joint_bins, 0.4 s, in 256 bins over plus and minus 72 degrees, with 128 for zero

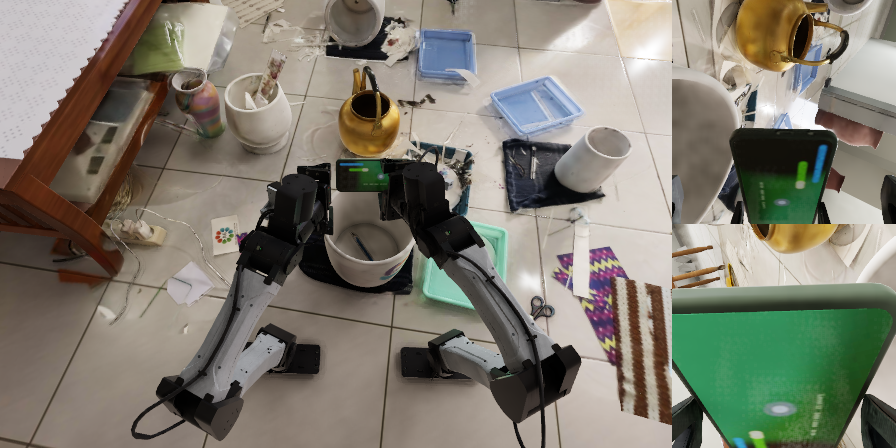R joints 27 66 66 -27 4 103, 337 -40 318, 82 35 -45, -49 0 -87, 80. L joints -23 56 66 -38 -4 -103, 294 86 338, 84 -29 -46, 49 3 87, 97. Camera -129 41 971, 47 3 -88, 3 -100 -2

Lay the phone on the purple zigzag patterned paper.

94 124 129 117 121 127 101 167 113 122 120 135 132 255
